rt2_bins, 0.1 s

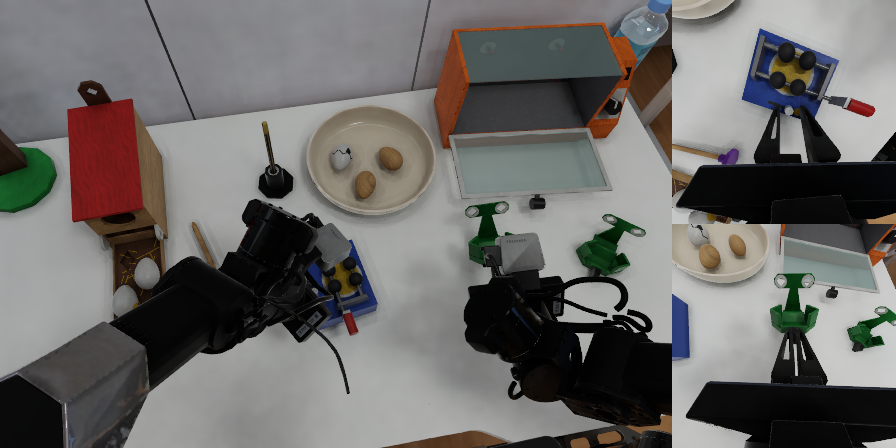R 275 -208 82, 81 -20 -54, -11 -97 19, 8. L 290 44 52, 23 -41 -88, -88 -48 0, 28. Camera 82 49 673, 44 -8 -89, -18 -98 0

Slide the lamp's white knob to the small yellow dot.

0 126 128 124 133 109 113 255 128 128 128 129 127 129 182
